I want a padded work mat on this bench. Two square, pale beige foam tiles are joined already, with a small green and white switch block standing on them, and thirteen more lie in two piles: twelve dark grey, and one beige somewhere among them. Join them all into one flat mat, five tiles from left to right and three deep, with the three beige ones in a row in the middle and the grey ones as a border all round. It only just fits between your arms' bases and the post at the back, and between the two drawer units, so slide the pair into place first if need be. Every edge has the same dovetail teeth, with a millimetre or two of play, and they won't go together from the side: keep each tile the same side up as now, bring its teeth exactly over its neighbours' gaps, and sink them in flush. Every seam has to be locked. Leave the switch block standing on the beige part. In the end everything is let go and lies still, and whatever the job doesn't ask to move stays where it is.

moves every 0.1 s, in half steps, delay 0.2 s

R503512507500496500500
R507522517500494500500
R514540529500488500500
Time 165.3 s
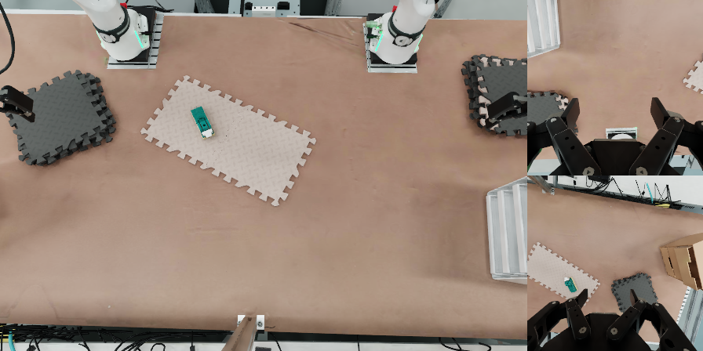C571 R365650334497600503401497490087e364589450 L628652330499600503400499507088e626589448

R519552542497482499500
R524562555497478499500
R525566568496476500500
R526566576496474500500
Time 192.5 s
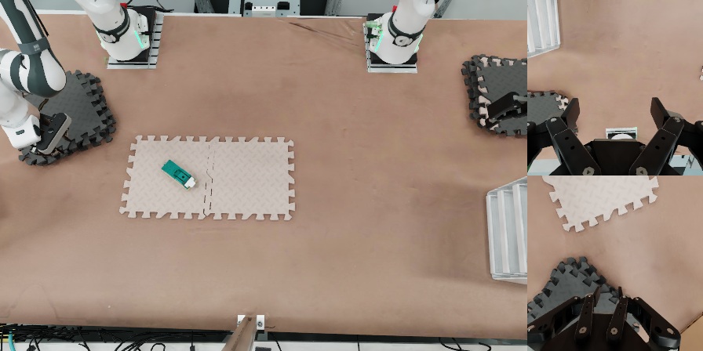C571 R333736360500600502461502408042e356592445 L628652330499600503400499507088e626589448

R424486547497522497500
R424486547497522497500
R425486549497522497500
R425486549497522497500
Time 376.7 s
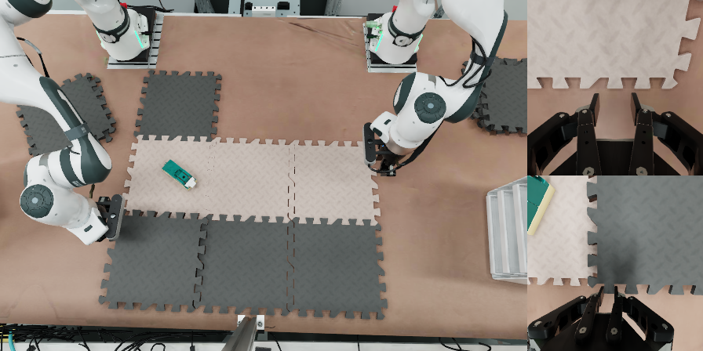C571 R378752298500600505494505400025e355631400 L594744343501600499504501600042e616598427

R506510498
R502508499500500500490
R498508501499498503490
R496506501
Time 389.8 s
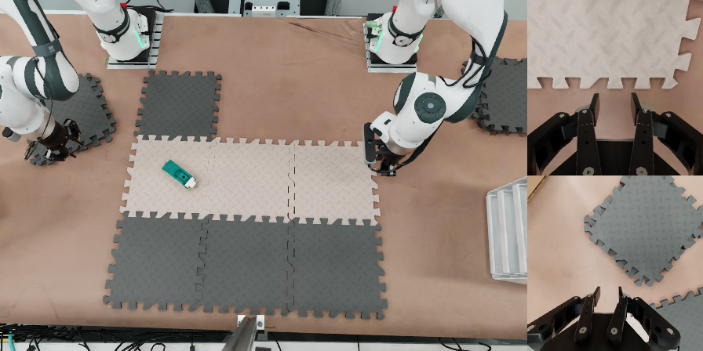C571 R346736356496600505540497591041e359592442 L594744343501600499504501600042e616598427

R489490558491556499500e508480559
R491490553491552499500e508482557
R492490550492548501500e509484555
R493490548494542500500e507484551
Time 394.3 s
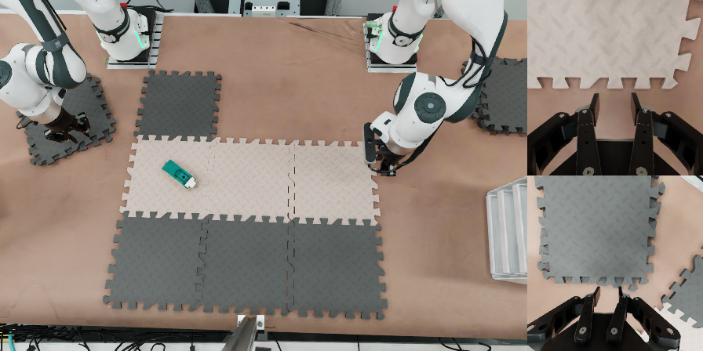C571 R342747371499600502586500551041e358592444 L594744343501600499504501600042e616598427

R500534496
R500524496
R500518496
R501516497
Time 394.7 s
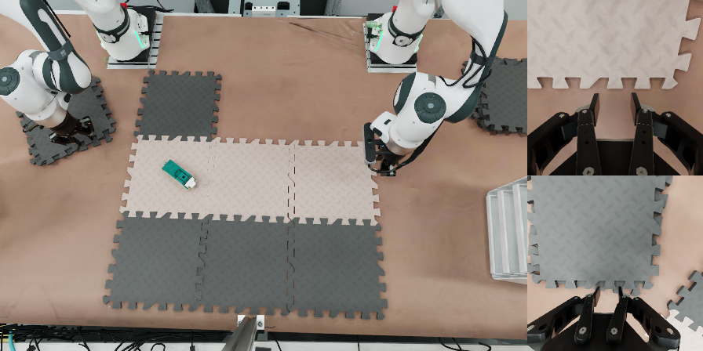C571 R342753371499600502586500551041e357594439 L594744343501600499504501600042e616598427

R501514497
R502512499
R501512497
R501510497
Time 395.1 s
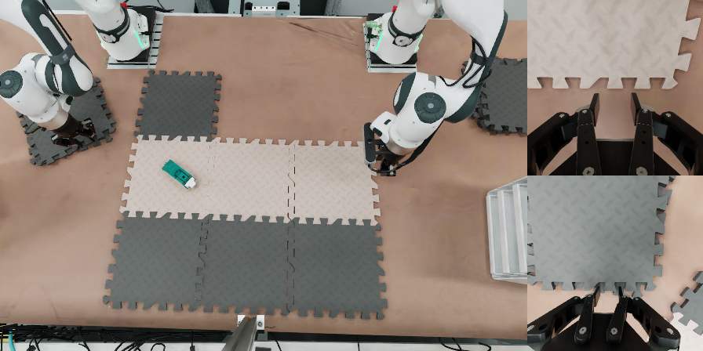C571 R342755371499600502586500551041e357595436 L594744343501600499504501600042e616598427

R501508497
R501508497
R502508499
R502508499
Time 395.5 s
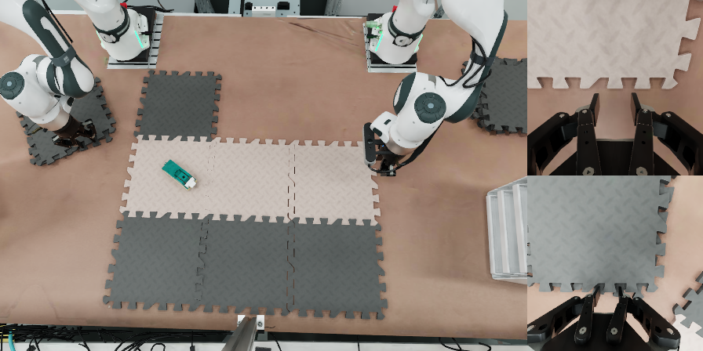C571 R342756371499600502586500551041e356596435 L594744343501600499504501600042e616598427

R502506499
R504504499
R503502497
R503500497
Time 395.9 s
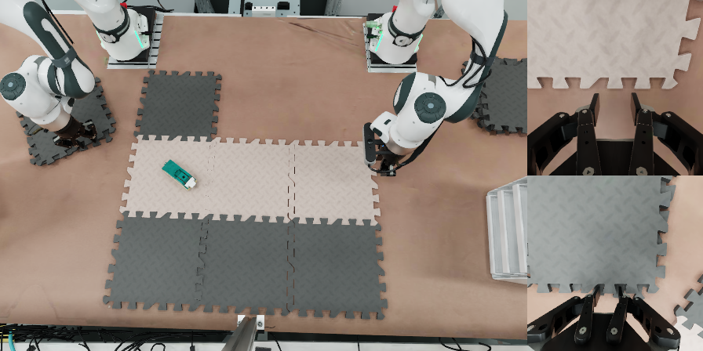C571 R342757371499600502586500551041e356596434 L594744343501600499504501600042e616598427

hold
hold
hold
hold
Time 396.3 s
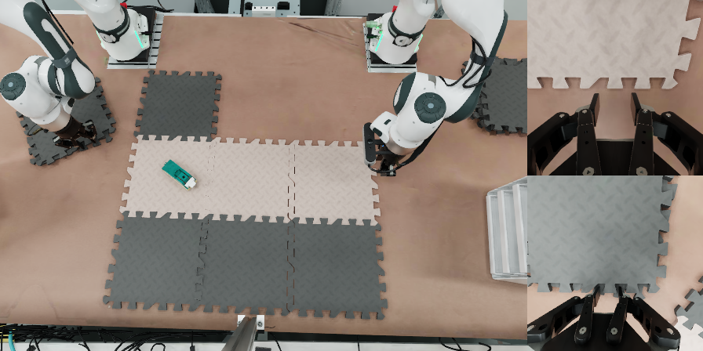C571 R342757371499600502586500551041e356597434 L594744343501600499504501600042e616598427

hold
R499500503500500500460
R499500503500500500460
R499500503500500500461
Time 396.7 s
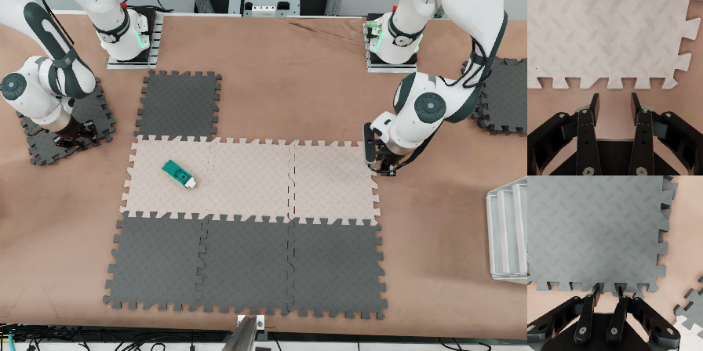C571 R343757371499600501586500552040e356597434 L594744343501600499504501600042e616598427

R499500503500500500474
R499500503500500500474
R499500503500500500474
hold
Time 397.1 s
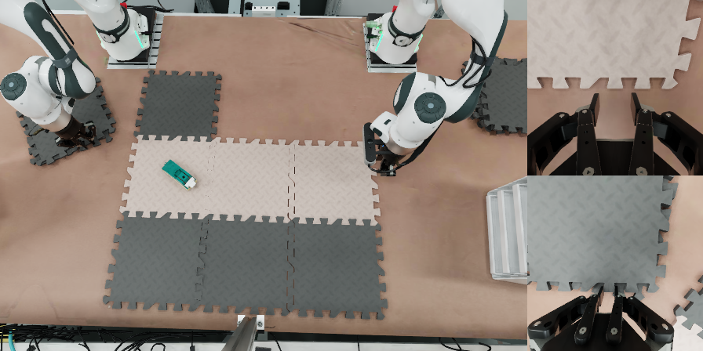C571 R342757371499600501586500552025e356596434 L594744343501600499504501600042e616598427

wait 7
R503476501
R504454500500498500490
R523444489500482500490
R545438478500468500490
R558444468501456502490
R564454462501450502490
R561466459503446503490
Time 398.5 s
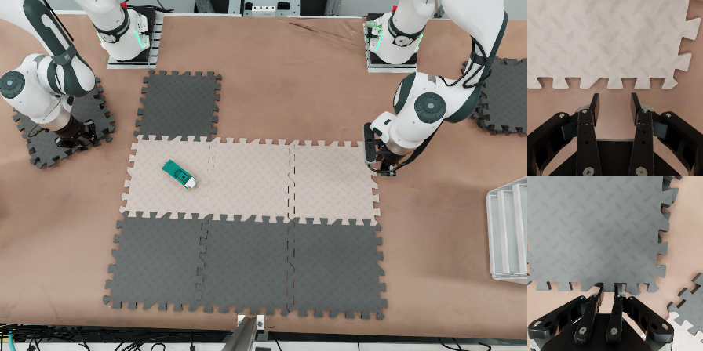C571 R346754369500600501581500559025e357595436 L594744343501600499504501600042e616598427

R556472456503444503490
R549476455504444505490
R544480453502444506490
R539484452502444506490
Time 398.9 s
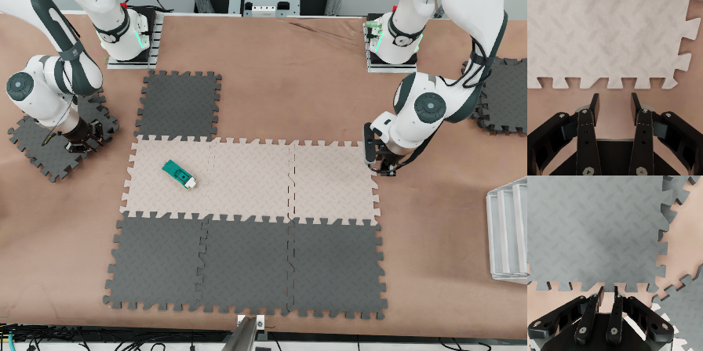C571 R356750364501600500563500578025e360594438 L594744343501600499504501600042e616598427

R537490453502442506490
R535494452504442505490
R530496451504444505490
R526496451504444505490
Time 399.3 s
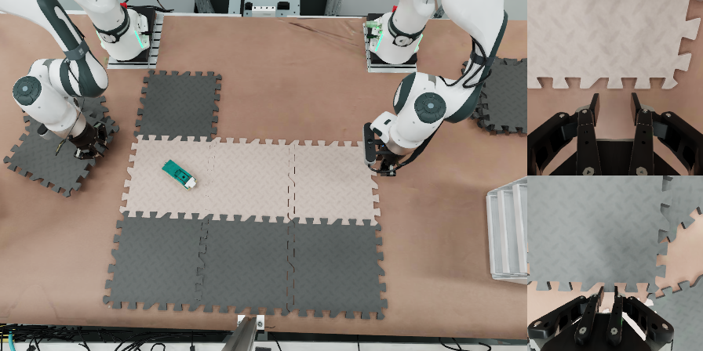C571 R363747358501600499539501592025e361595437 L594744343501600499504501600042e616598427

R521496451502444506490
R517496450503444507490
R512496450503444507490
R507496452503444507490
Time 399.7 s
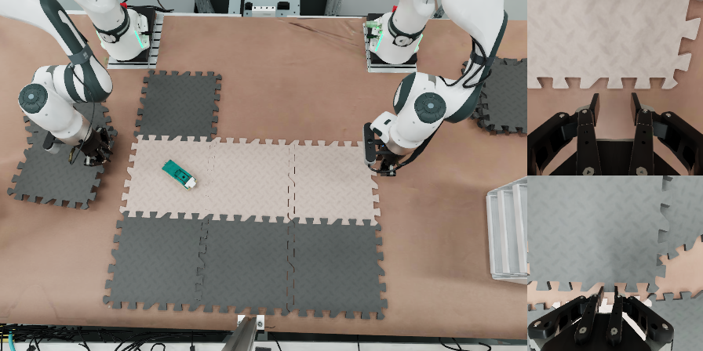C571 R368747353501600499512501599025e361596434 L594744343501600499504501600042e616598427

R502496452502444506490
R496498452502444506490
R490498452502444506490
R485498452503444507490
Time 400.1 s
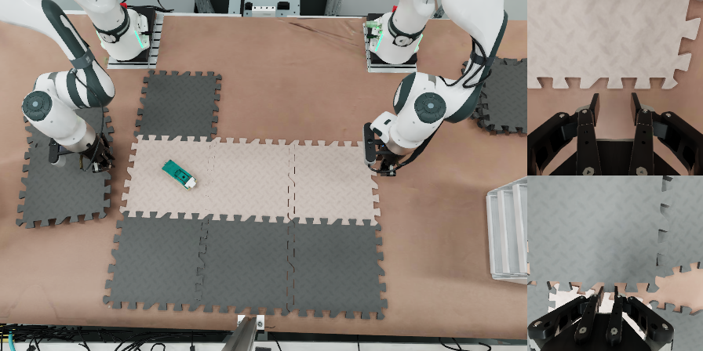C571 R371747348501600498484502599025e361598431 L594744343501600499504501600042e616598427

R483498453503444507490
R479498452503444507490
R477498453502444506490
R471500453502444506490
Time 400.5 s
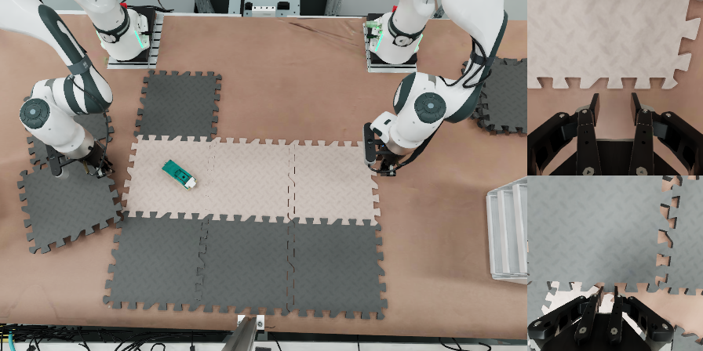C571 R371747343501600498457502590025e359600428 L594744343501600499504501600042e616598427

R465500456502446506490
R457500457503446507490
R453498456503444507490
R444498457501444508490
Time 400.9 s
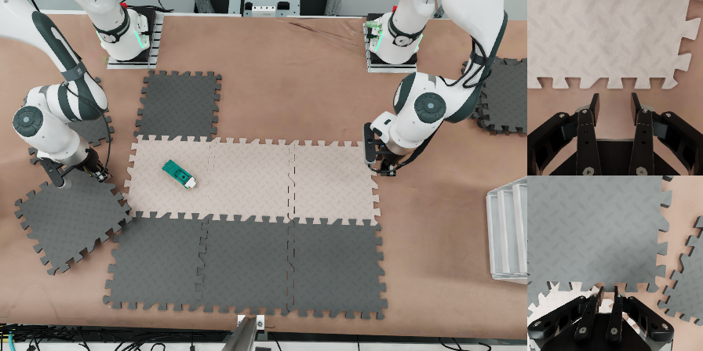C571 R368747338502600498434503575025e357602426 L594744343501600499504501600042e616598427

R438498458500444506490
R426498460500446506490
R418498461503446507490
R409498461503446507490
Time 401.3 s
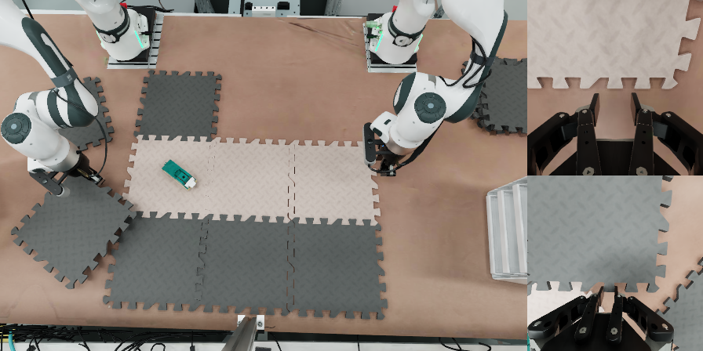C571 R361747333502600498416503554025e353604424 L594744343501600499504501600042e616598427

R407498460503444507490
R406500453502446506490
R404502448502446506490
R419504435503456507490
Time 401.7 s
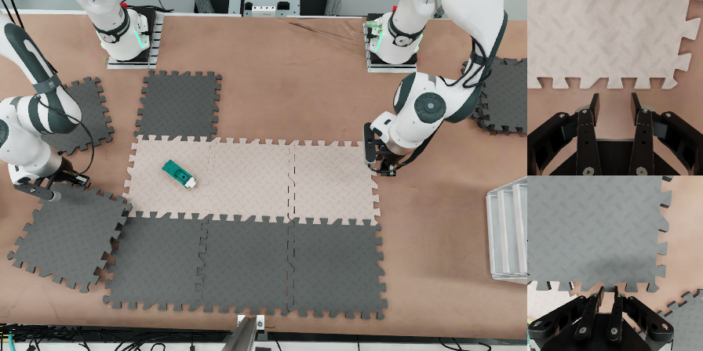C571 R349747329502600498404503529025e347606422 L594744343501600499504501600042e616598427

R435506429505468507490
R456508431505478507490
R472512436505486507490
R480516443505492507490
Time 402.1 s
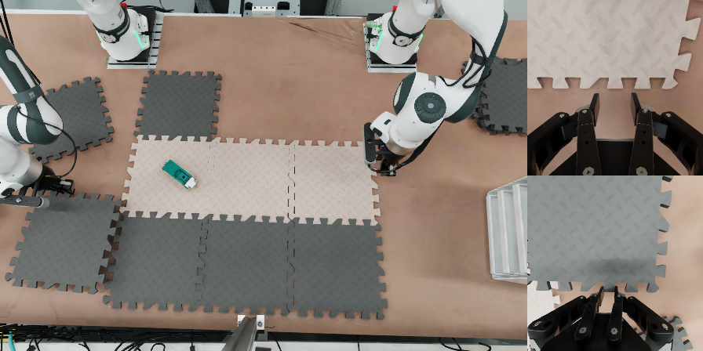C571 R338747322503600498400503509025e341610420 L594744343501600499504501600042e616598427

R482516454505496507490
R484516459505496507490
R484512465504496509490
R483512474504496509490
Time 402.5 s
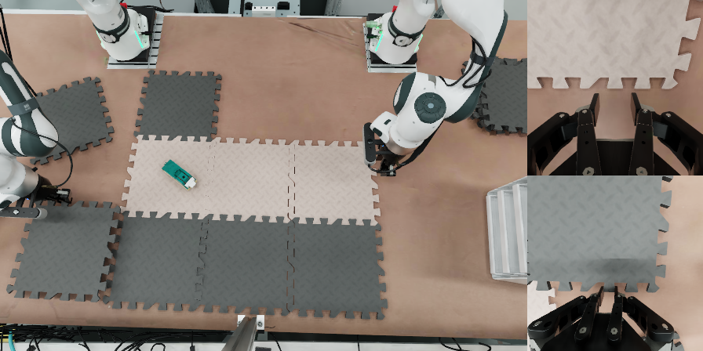C571 R337749316504600498400504506025e339615415 L594744343501600499504501600042e616598427

R484514482504498509490
R484516487504498509490
R483518490504498511490
R483514490504498511490
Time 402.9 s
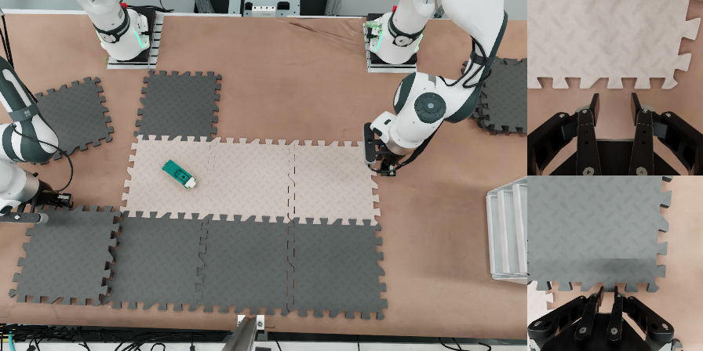C571 R337751313505600498400505505025e338618413 L594744343501600499504501600042e616598427

R482508488503498512490
R480502488503498512490
R480500488503498512490
R480498488503500512490
